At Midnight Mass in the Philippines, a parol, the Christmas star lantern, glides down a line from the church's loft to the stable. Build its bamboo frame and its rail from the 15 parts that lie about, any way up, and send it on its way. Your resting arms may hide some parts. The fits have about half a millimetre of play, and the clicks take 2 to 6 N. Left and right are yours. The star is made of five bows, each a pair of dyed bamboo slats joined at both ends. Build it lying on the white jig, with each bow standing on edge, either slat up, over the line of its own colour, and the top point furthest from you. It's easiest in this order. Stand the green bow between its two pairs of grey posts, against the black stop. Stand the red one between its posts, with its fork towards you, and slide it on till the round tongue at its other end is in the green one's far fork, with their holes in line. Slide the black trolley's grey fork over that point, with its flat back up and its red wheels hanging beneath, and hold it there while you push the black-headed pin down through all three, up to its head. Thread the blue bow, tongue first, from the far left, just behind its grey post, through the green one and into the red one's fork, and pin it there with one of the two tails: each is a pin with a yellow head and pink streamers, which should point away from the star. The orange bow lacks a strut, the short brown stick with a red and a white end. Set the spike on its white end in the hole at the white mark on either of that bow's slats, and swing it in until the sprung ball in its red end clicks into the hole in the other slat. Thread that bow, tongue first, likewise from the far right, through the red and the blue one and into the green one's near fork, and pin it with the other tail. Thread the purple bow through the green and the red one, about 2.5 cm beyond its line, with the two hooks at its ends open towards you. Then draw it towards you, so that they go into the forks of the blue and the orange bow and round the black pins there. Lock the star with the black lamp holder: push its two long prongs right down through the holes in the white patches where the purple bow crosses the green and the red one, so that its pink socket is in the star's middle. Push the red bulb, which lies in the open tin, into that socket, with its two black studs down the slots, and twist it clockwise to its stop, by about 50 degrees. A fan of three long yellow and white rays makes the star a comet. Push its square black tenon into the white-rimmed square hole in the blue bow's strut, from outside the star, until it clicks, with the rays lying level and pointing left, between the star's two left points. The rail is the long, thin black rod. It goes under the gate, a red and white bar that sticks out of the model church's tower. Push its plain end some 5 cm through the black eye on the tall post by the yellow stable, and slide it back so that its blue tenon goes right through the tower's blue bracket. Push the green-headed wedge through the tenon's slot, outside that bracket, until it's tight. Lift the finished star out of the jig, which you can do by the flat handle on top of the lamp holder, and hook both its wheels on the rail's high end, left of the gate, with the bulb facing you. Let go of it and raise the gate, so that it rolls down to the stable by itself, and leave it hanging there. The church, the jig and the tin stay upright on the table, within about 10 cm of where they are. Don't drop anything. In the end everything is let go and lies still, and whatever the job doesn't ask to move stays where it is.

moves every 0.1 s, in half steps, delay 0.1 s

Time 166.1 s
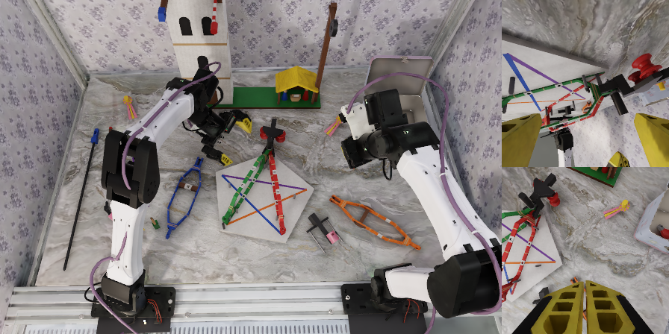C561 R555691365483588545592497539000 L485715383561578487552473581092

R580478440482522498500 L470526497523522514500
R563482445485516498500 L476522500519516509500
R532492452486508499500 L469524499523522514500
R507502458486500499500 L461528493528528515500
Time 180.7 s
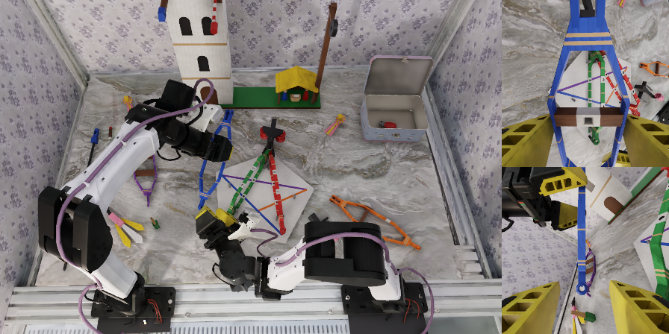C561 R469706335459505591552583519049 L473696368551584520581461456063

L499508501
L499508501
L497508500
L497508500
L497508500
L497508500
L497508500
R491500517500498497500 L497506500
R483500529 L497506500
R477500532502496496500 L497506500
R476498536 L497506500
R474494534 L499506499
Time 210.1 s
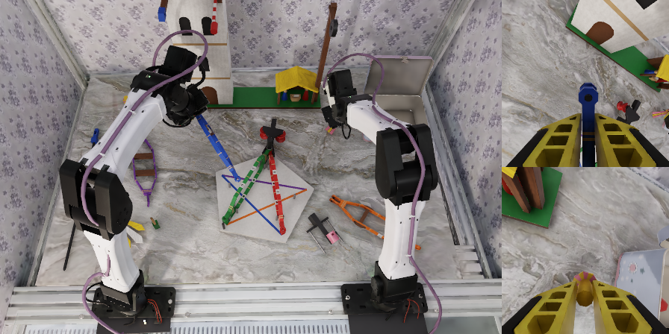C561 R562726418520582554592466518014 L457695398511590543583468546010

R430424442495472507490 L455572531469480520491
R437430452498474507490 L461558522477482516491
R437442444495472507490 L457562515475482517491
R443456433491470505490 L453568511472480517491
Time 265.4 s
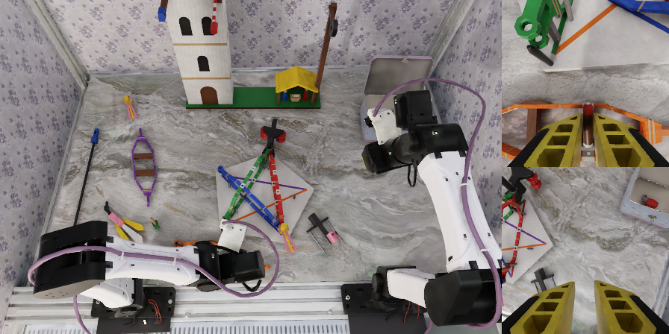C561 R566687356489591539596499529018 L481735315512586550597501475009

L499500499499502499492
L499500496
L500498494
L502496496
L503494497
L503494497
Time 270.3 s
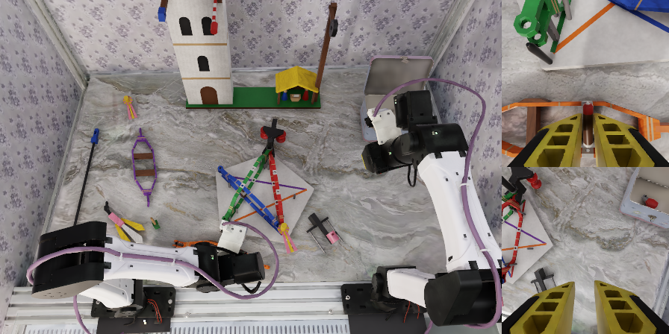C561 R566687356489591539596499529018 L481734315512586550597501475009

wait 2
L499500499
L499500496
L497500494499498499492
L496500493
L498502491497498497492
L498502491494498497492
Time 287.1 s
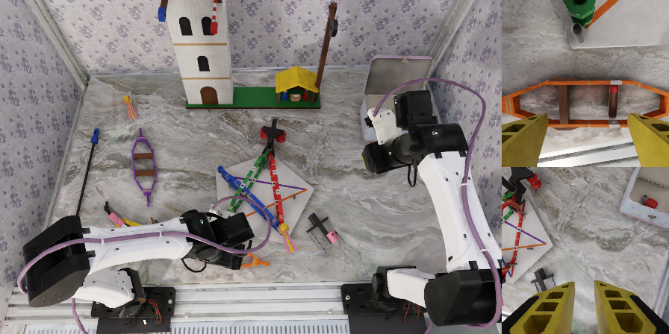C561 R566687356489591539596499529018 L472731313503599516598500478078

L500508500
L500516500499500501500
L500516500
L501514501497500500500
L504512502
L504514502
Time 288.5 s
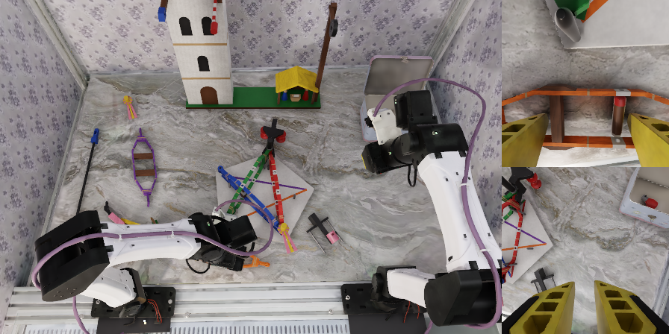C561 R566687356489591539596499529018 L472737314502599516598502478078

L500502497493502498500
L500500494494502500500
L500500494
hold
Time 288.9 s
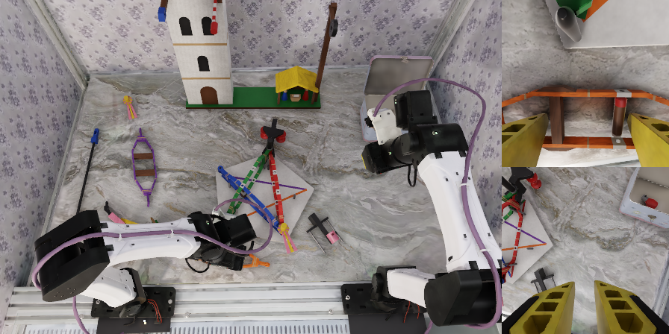C561 R566687356489591539596499529018 L472737313502599514598501478078

hold
hold
hold
hold
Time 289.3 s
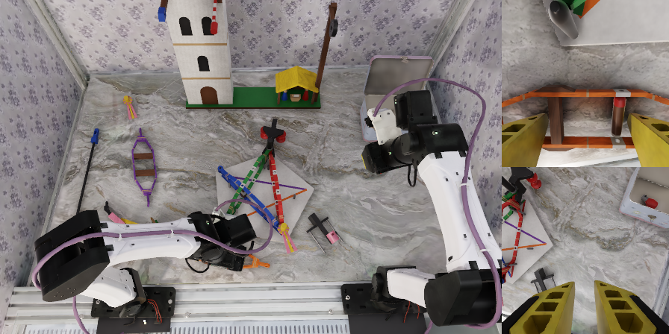C561 R566687356489591539596499529018 L473737313503599513597500478078

hold
L501498501501500499485
L501498501501500499485
L501498501501500499491
hold
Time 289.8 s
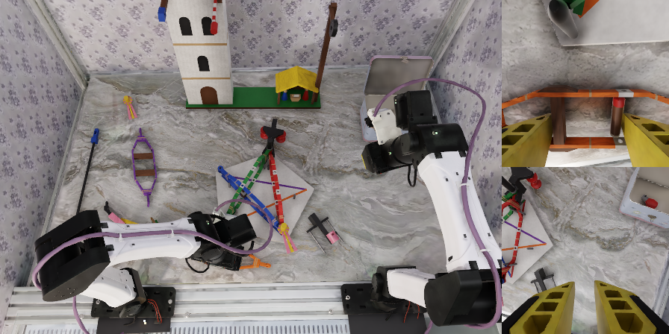C561 R566687356489591539596499529018 L473737313503599513597500478065

hold
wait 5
L501500501500500500491
L500500500500500500491
L500500500500500500494
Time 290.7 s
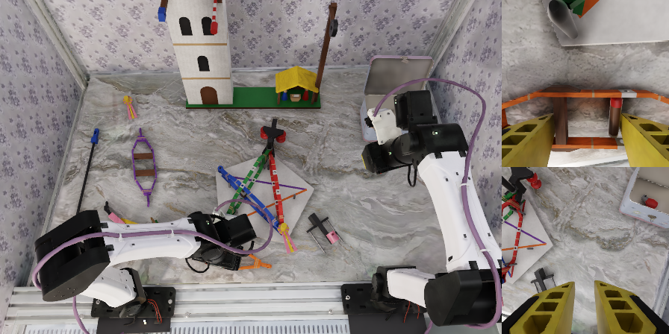C561 R566687356489591539596499529018 L473737313503599513597500478057

hold
hold
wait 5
L500500500500500500507
L500500500500500500507
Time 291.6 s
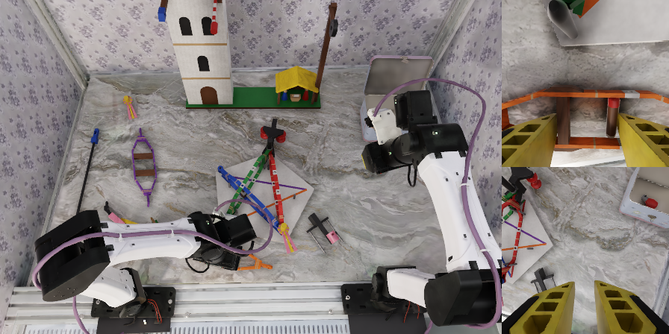C561 R566687356489591539596499529018 L473737313503599513597500478058

L500500500500500500505
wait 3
L500488500
L500476500
L501464501
L501452501
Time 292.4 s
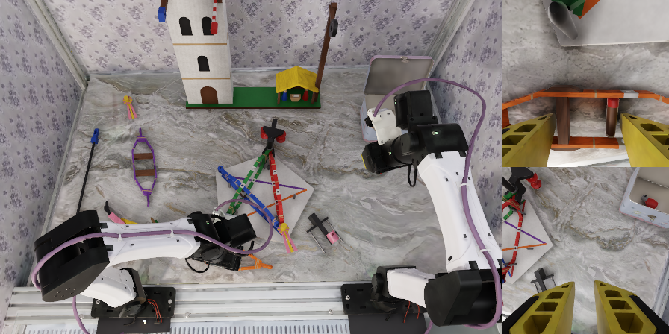C561 R566687356489591539596499529018 L473736313503599513597500478062

L499462501
L493476498
L487488495
L489490497
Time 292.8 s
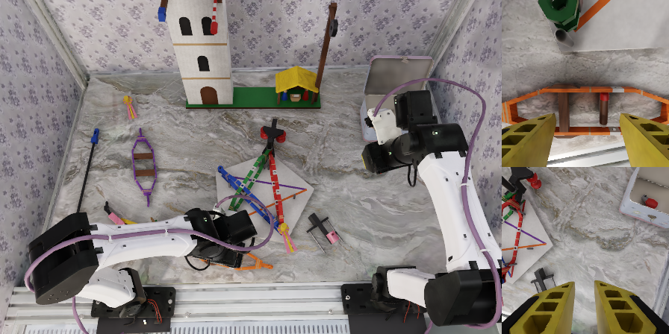C561 R566687356489591539596499529018 L474733314505599514597499478062

L493490498
L493488498
L496490498
L497492500
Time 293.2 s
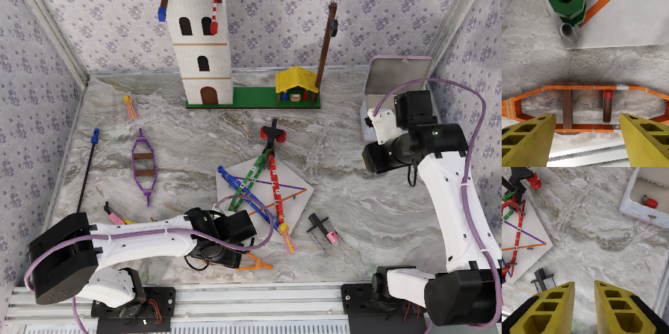C561 R566687356489591539596499529018 L473732313503599513597500478062

L500496500
hold
hold
hold
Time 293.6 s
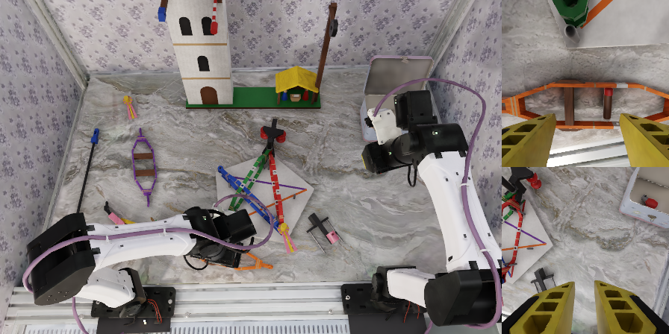C561 R566687356489591539596499529018 L473731313503599513597500478062

hold
hold
L511502500506500497464
L520502501510500496464
L524504502513500496479
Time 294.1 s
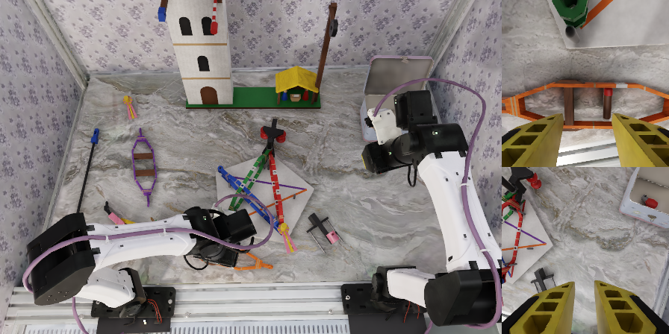C561 R566687356489591539596499529018 L473731313503599513597500477028

L522504504513498496500
L527504508514496495500
L528506510516496494500
L534506510516496494500
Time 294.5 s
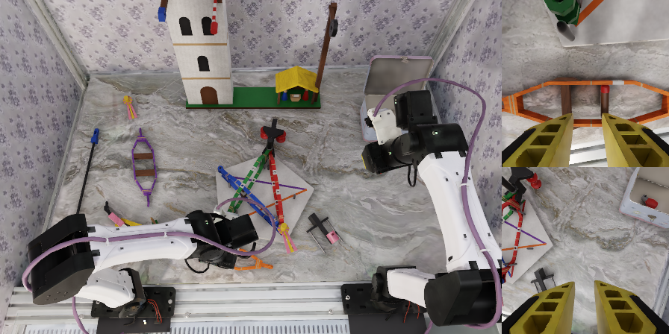C561 R566687356489591539596499529018 L474731312502599517597502475026

L536508510517496492500
L531508510516494494500
L526506511513494493500
L521504511510494493500
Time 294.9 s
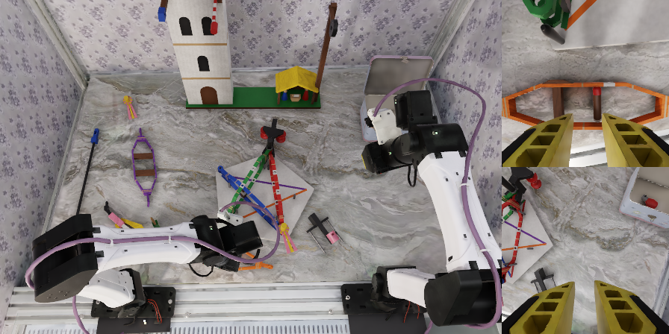C561 R566687356489591539596499529018 L476732312503598521597502475026

L518504511509494495500
L518504511506496495500
L518504508506496495500
L515504508506496495500
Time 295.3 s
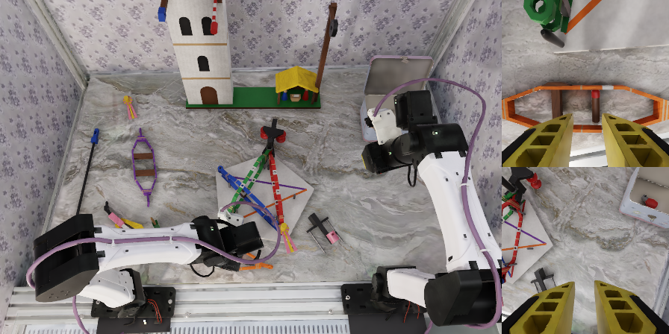C561 R566687356489591539596499529018 L477732313504597522597502476026

L513502505504498496500
L506500503
hold
hold
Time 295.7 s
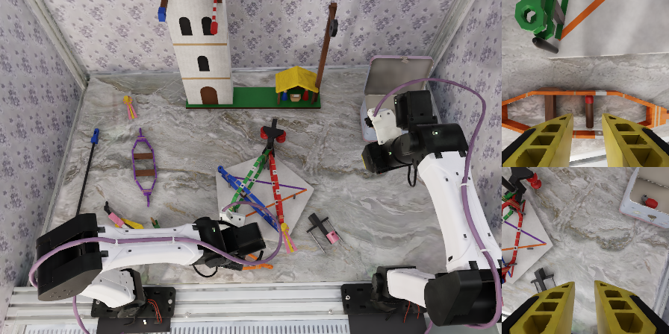C561 R566687356489591539596499529018 L479732314505597525597500477026

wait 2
L501508499500498500500
L506514500500498497500
L506520500
L503524500
L497524497
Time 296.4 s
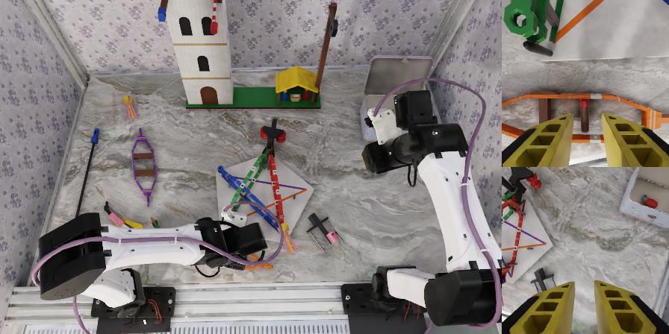C561 R566687356489591539596499529018 L481733314508596526598498478026

L489528494
L483530491498498507500
L481530491497498508500
L482526492498500507500
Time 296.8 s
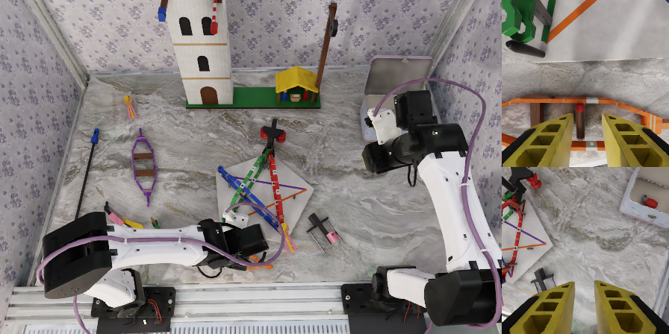C561 R566687356489591539596499529018 L481735314507596525598498478026

L480518494
L482516495
L483512494
L483512494
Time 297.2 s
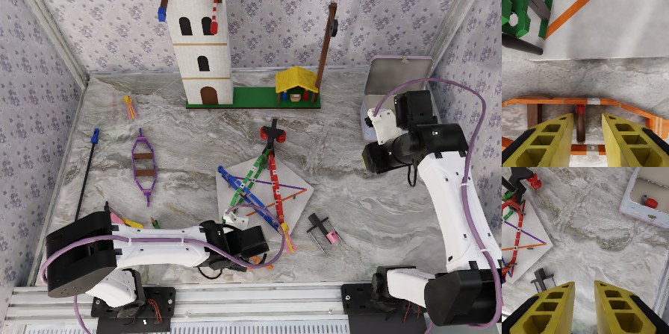C561 R566687356489591539596499529018 L481736314507596526598499479026

L482512495
L485510495
L492504497
hold
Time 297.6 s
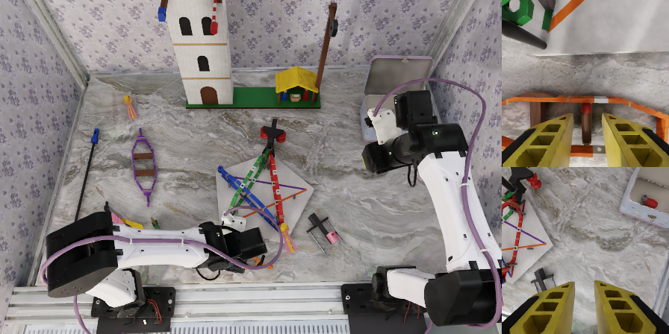C561 R566687356489591539596499529018 L479738313505597525598501478026

hold
hold
L500500500500500500474
L500500500500500500474
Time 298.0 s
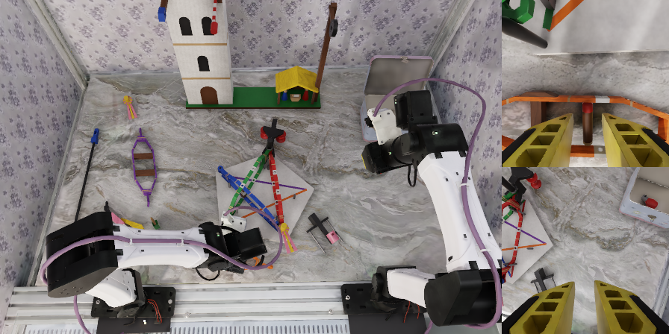C561 R566687356489591539596499529018 L479738313505597525598501478011

L499500501500500500490
L499500501500500500492
L500500500500500500492
L500500500499500501492
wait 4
L500498500509500498492
L501494501517500495492
L500494500524500494492
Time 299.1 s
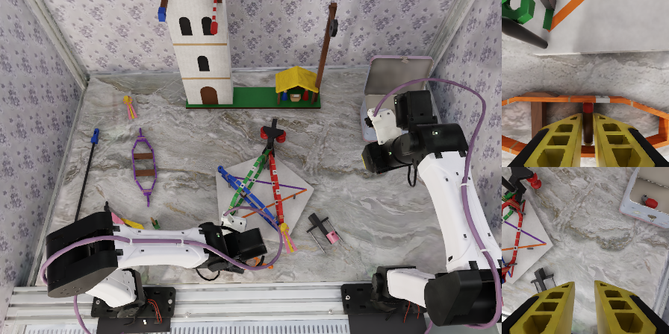C561 R566687356489591539596499529018 L479737313505596528597501478009

L500492500526498493492
L499492501527496491492
L500490503527496491492
L498490504530496491492
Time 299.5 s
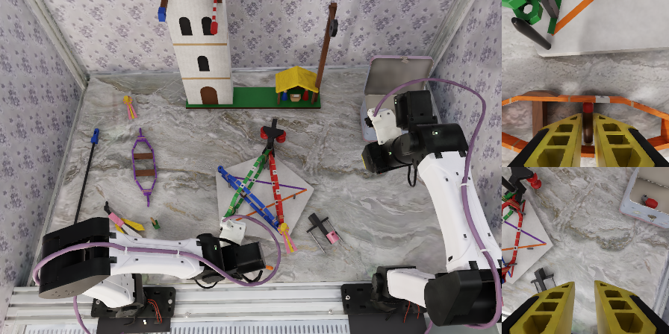C561 R566687356489591539596499529018 L479737313508591540597502477009

L498490504530496491492
L500490508524494491492
L500490511519494491492
L501492516513494493492
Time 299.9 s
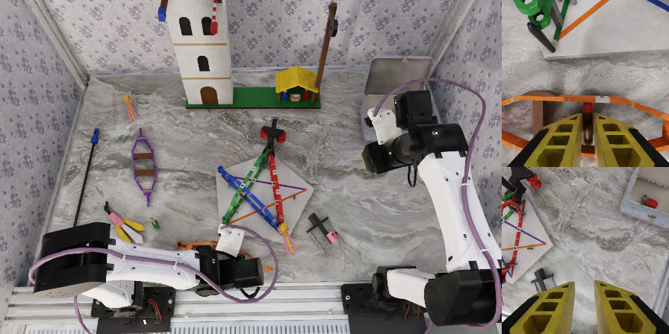C561 R566687356489591539596499529018 L479736313510586550597502477009

L502492517510496493492
L504492516507498496492
L505490517506498495492
L505490514504498496492
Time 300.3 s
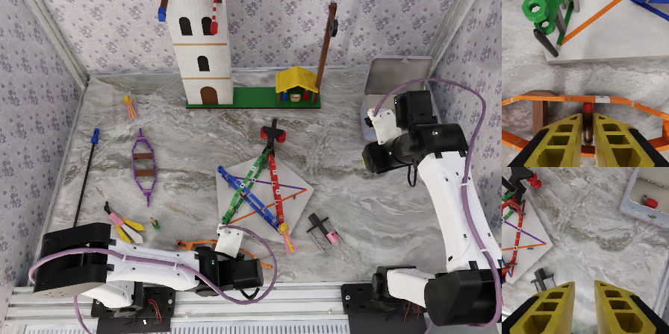C561 R566687356489591539596499529018 L479736314510585552597502478009

L504492513504498496492
L504492513504500496492
L504492510504500496492
L504492510506500497492
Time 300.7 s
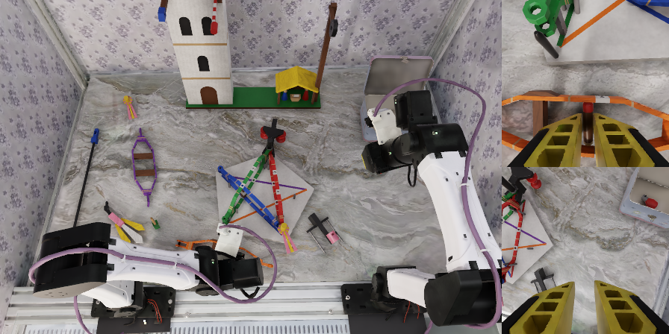C561 R566687356489591539596499529018 L479736314510585552598501479009

L502492509
L502492509
L501494507
L501496504
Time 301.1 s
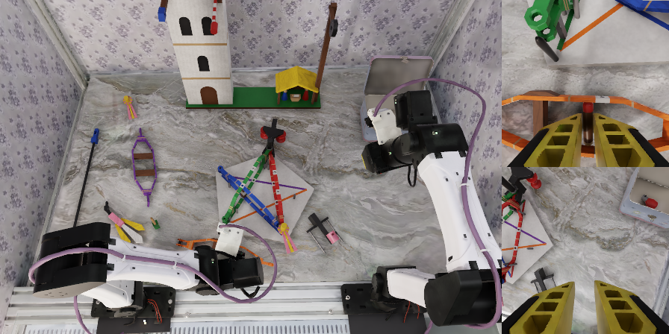C561 R566687356489591539596499529018 L480735315511584554598501479009

hold
hold
hold
hold
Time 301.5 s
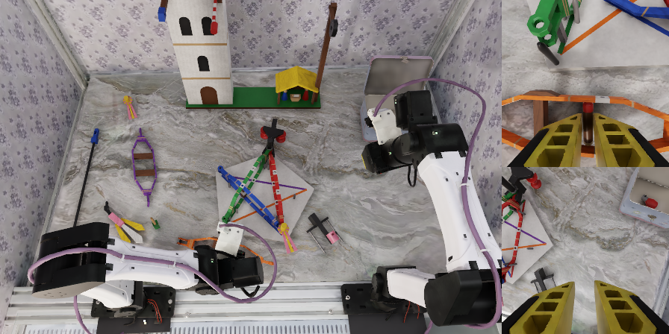C561 R566687356489591539596499529018 L480735315511583554598501478009

L500502497490500501492
L499506496481500503492
L499508493472500504492
L504510483464502506492
L509508478462504505492
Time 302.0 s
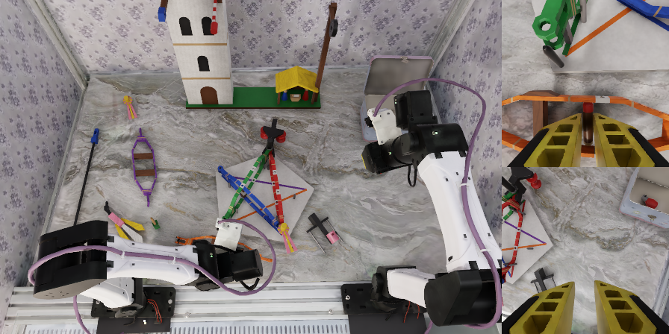C561 R566687356489591539596499529018 L479736317509587549598500481009

L508508473459506508492
L501512472456506511492
L497516470456506514492
L496516469464506511492
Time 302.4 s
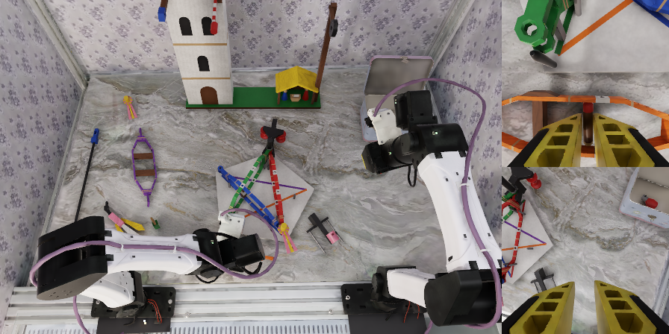C561 R566687356489591539596499529018 L480736317509593537598498481009

L497514470474506510492
L498510472480506508492
L500508476483504508492
L499506479484504506492
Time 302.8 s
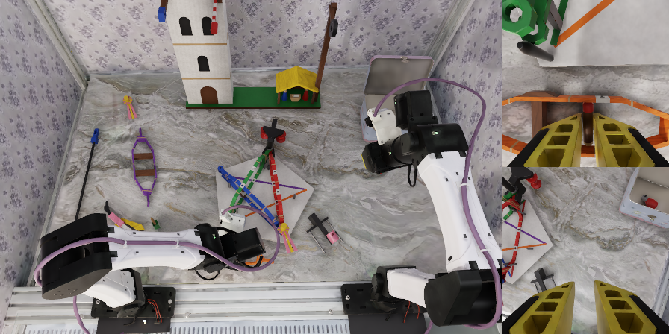C561 R566687356489591539596499529018 L480737316508595531598498479009

L499506482486502508492
L501504486488502505492
L499502490493500504492
L497502494
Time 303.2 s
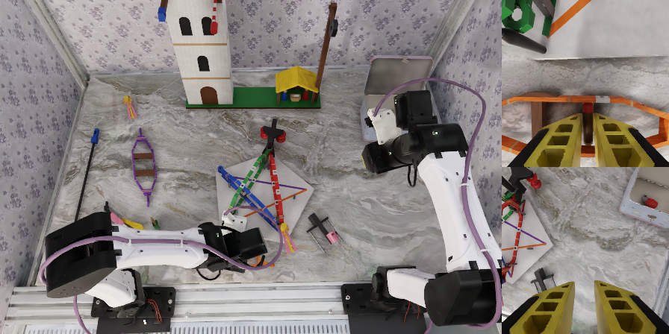C561 R566687356489591539596499529018 L480737314506596526598499478009

hold
hold
hold
hold
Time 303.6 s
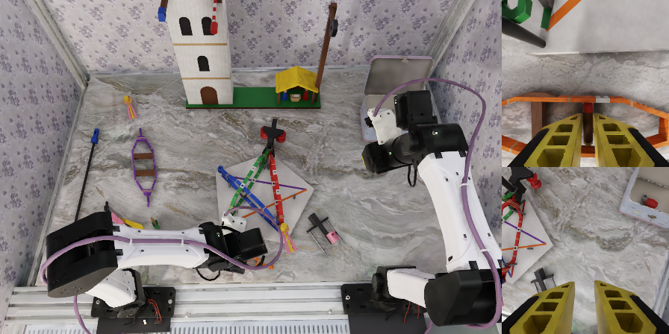C561 R566687356489591539596499529018 L480737313505597525598500478009

hold
L501500501501500499514
L501500501501500499514
L501500501501500499512
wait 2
